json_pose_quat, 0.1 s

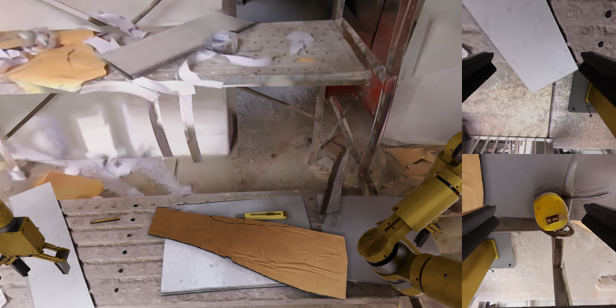R 416 -458 116, -4 1 -100, -1 -100 -1, 91. L 351 499 135, 0 1 -100, 4 -100 -1, 91. Camera -43 3 935, 72 0 -69, -1 -100 -2
{"right": {"position": [0.416, -0.458, 0.116], "rotation": [0.005, -1.000, 0.006, 0.019], "gripper": 0.091}, "left": {"position": [0.351, 0.499, 0.135], "rotation": [0.005, -1.000, -0.019, -0.001], "gripper": 0.091}}

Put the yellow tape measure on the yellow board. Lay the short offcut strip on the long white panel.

{"right": {"position": [0.412, -0.460, 0.108], "rotation": [0.008, -0.999, 0.006, 0.031]}, "left": {"position": [0.356, 0.499, 0.134], "rotation": [0.005, -1.000, -0.003, -0.002]}}
